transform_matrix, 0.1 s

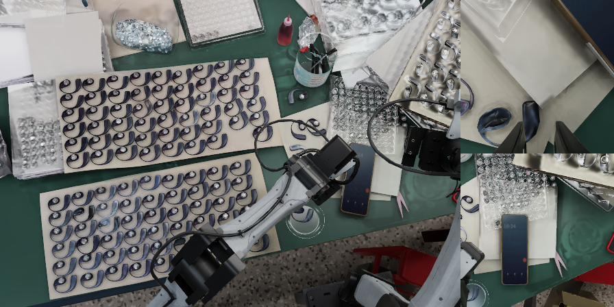R 234 -394 309, 44 -18 -88, -38 -93 0, 98. L 275 -236 47, 17 -32 -93, -90 -44 -1, 21. Camera 62 19 1049, 30 -6 -95, -20 -98 0
right matrix: 0.816 -0.377 0.438 0.234 -0.332 -0.926 -0.179 -0.394 0.473 0.001 -0.881 0.309; gripper: 0.098
left matrix: 0.412 -0.896 0.167 0.275 -0.838 -0.445 -0.317 -0.236 0.359 -0.009 -0.933 0.047; gripper: 0.021

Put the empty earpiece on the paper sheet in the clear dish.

right matrix: 0.817 -0.376 0.438 0.234 -0.331 -0.927 -0.178 -0.394 0.473 0.001 -0.881 0.309
left matrix: 0.420 -0.892 0.167 0.279 -0.836 -0.452 -0.310 -0.235 0.352 -0.010 -0.936 0.041
